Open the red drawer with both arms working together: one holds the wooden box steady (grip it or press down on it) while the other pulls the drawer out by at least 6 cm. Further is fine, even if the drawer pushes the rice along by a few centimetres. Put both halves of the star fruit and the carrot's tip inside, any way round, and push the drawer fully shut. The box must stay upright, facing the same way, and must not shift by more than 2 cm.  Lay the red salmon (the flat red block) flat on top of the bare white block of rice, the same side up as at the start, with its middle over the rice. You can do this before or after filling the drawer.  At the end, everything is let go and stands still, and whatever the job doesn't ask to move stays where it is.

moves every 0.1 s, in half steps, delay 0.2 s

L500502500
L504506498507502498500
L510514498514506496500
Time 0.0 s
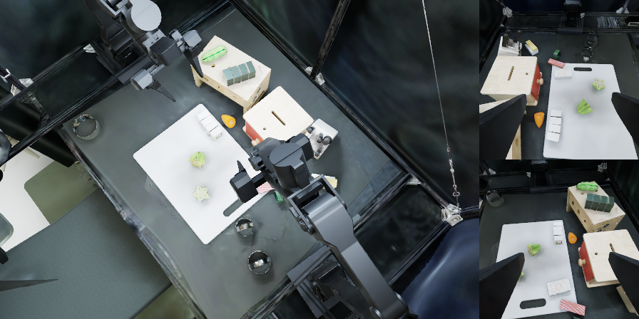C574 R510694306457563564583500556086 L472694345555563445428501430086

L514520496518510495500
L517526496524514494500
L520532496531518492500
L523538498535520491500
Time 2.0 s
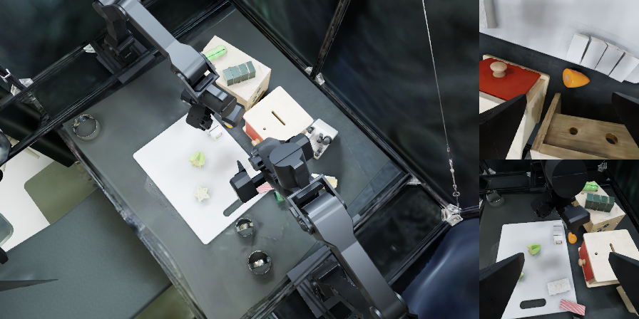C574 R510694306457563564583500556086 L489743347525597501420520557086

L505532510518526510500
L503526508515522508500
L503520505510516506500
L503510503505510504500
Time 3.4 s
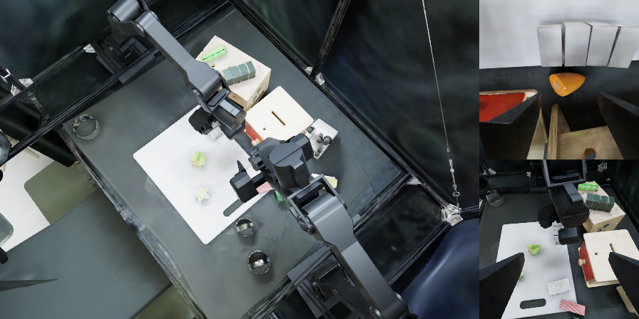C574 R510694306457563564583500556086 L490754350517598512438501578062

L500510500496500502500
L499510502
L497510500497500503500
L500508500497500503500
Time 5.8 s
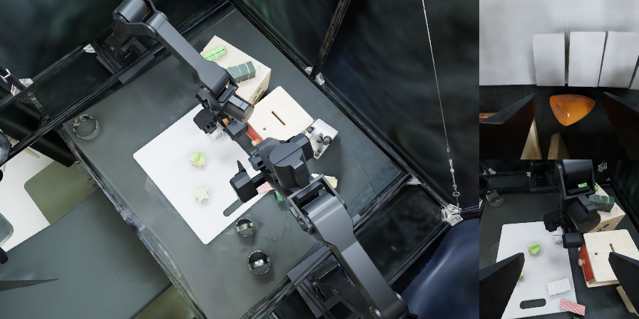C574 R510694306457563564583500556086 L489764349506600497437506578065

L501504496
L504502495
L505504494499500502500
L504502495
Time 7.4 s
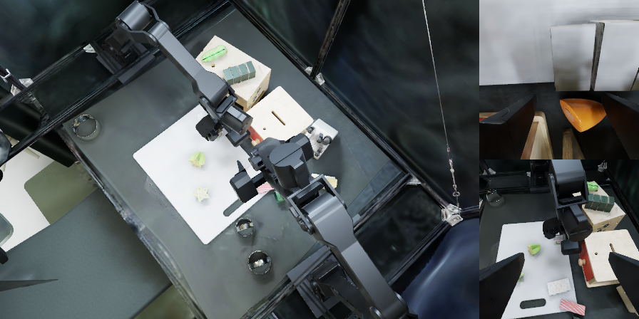C574 R510694306457563564583500556086 L493766348516598507440504580065

L508500499508498494500
L508500499508498494500
L506500500505500494500
hold
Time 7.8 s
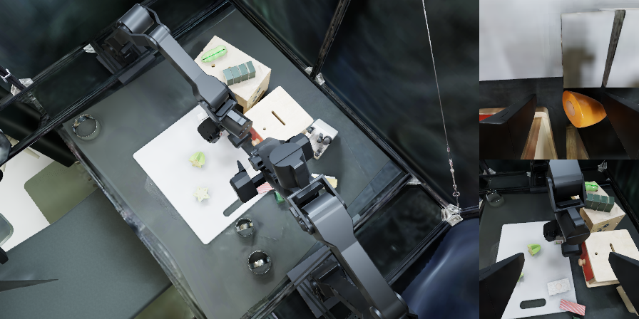C574 R510694306457563564583500556086 L495766348520597512439503579065

hold
hold
hold
L499502504502502501500
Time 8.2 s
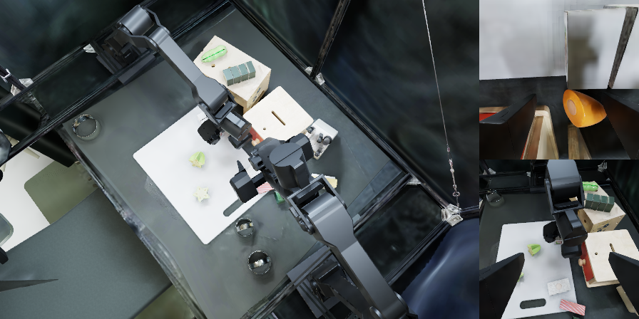C574 R510694306457563564583500556086 L496766348522597513440503580065

L496504507502504501500
L495506509504506501500
L496504505
L499500504503504497500
L498502506504504495500
L496502507505504494500
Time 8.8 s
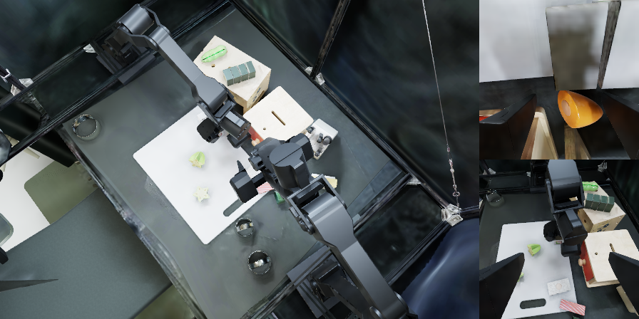C574 R510694306457563564583500556086 L495767349522596515442501581065

L501500508508504488500
L502502510512506484500
L503502505510504485500
L504500501507504492500
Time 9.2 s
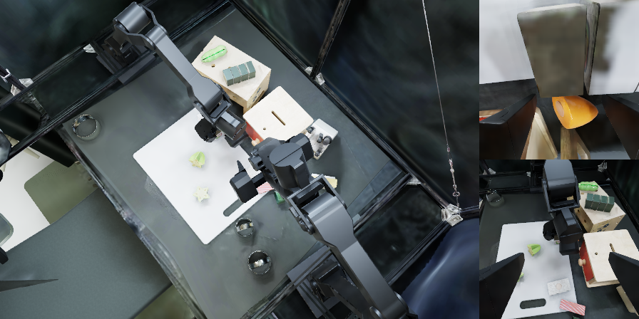C574 R510694306457563564583500556086 L495767351528594518444501583065

L508498497502506494500
L507498495501506496500
L505500494
L507498492
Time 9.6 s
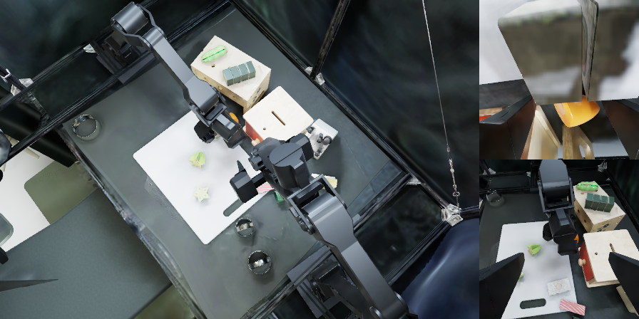C574 R510694306457563564583500556086 L496768351535592521448501585065

L507498492
L505500494
L505500494499502502500
L505500494
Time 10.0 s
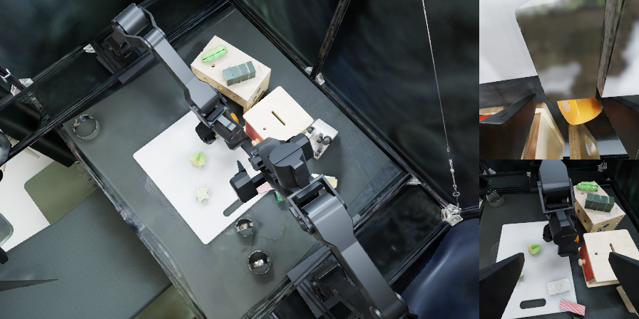C574 R510694306457563564583500556086 L497767350535591520449501586065

L507500492
L504500495
L504500495499500502500
L505500494499502504500
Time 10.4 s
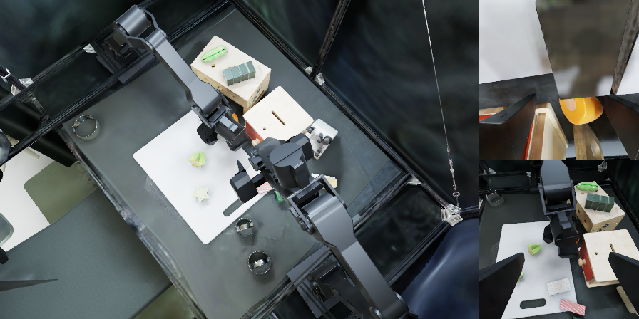C574 R510694306457563564583500556086 L498767349535592520449501586065

L507500492
L505500494
L505500494499500502500
L504500493
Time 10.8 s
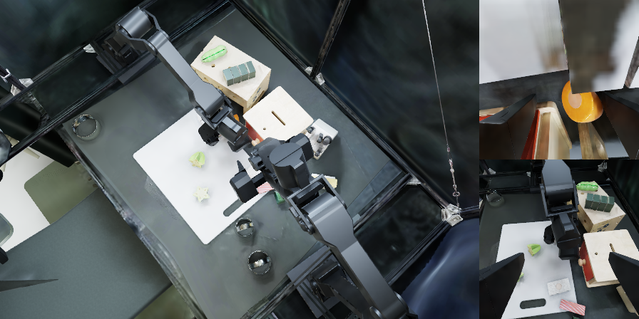C574 R510694306457563564583500556086 L499767348533592519450500587065

L507500492497500503500
L502502494
L505500494
L505500494499500502500
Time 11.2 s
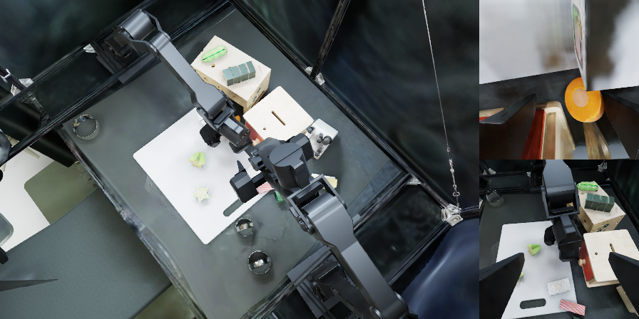C574 R510694306457563564583500556086 L500768347532593518450500586065

L505500494
L504498495
hold
hold
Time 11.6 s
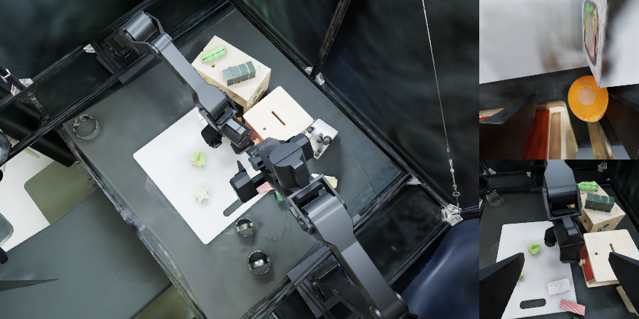C574 R510694306457563564583500556086 L501768346531593517450501586065

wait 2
L495500503499496502494
L491500508497490503494
L485500508498488506490
L486498507496488505495
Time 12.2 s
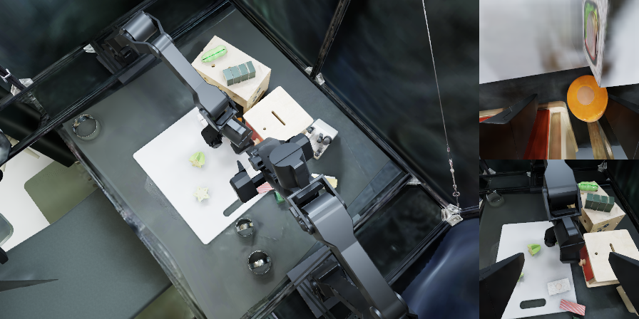C574 R510694306457563564583500556086 L500768346530594518449500586059

L488498505497488503495
L489498506497488503505
L489498506497490503500
L492498506497492503500
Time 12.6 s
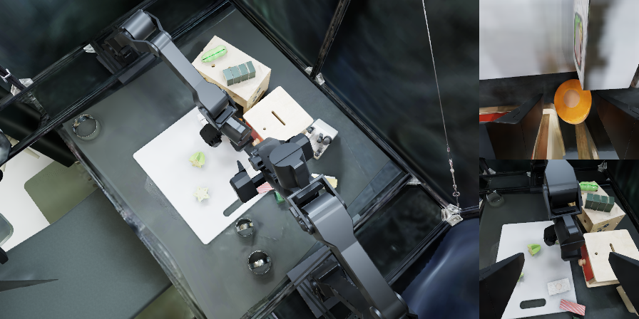C574 R510694306457563564583500556086 L498767348526595519441500581051

L495500503499496502494
L499500502500498500494
L499500502500500500488
L500500500500500500488
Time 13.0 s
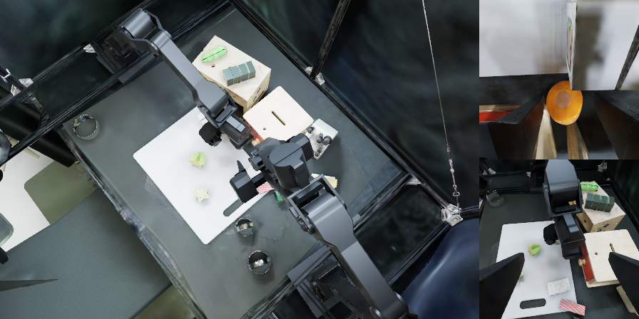C574 R510694306457563564583500556086 L497767349524595519438500578045

L500500500500500500488
L501498498500500500488
L500500500500500500494
L500500500500500500488
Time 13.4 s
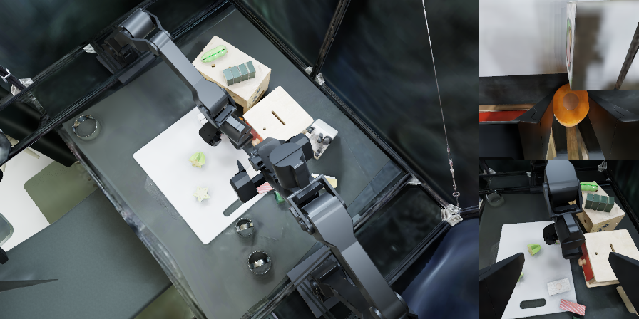C574 R510694306457563564583500556086 L497767349524595519437501578030

L499500502500500500488
L500500500500500500494
L500500500500500500488
L501500498500500500494
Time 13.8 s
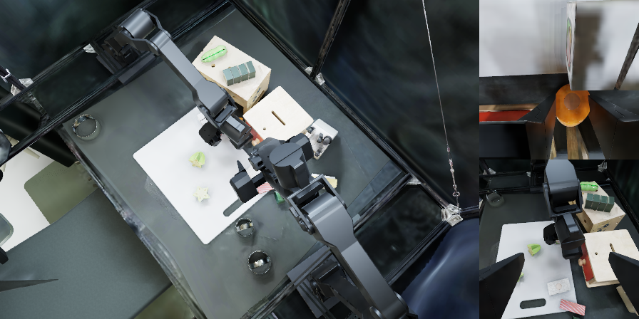C574 R510694306457563564583500556086 L497767349524595519437500578026

L500500500500500500494
L497486497500500500494
L493474499500500500504
L493462496
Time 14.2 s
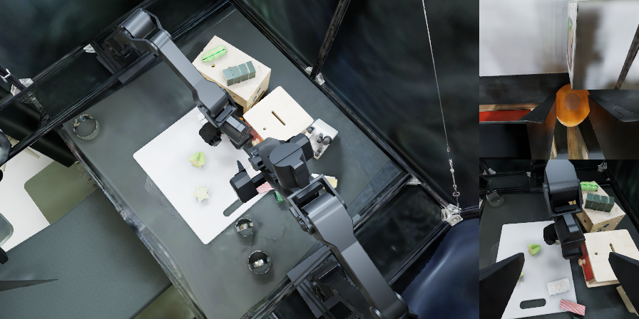C574 R510694306457563564583500556086 L497767348524595519438500578025

L491458495
L491452492
L488448492
L490448494
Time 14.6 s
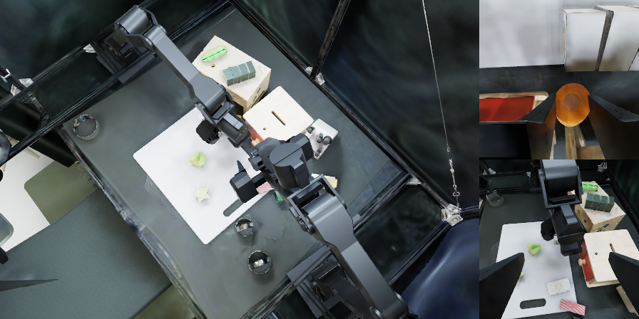C574 R510694306457563564583500556086 L495759348524595519438500578025

L491452495
L495472496
L497490497
hold
